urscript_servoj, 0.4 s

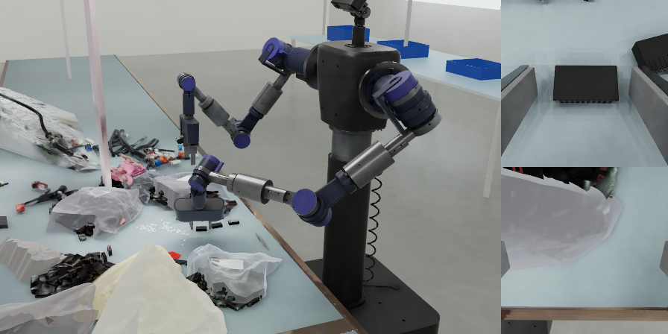R joints 119 -70 -68 -105 12 138 -5, 421 -467 123, 1 0 -100, 1 -100 0, 90. L joints 38 90 -43 -54 -70 69 60, 495 -45 22, -18 -62 -76, -96 28 0, 54. Camera 941 1674 883, -32 -88 -34, -94 34 0
servoj([2.0726, -1.2199, -1.1845, -1.8336, 0.2114, 2.4144, -0.0821]) # right
rq_move(1) # right
servoj([0.6699, 1.5672, -0.7440, -0.9403, -1.2303, 1.2097, 1.0453]) # left
rq_move(102) # left

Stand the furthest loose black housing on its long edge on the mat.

servoj([0.6660, 1.5708, -0.7459, -0.9276, -1.2380, 1.2133, 1.0595]) # left
rq_move(131) # left
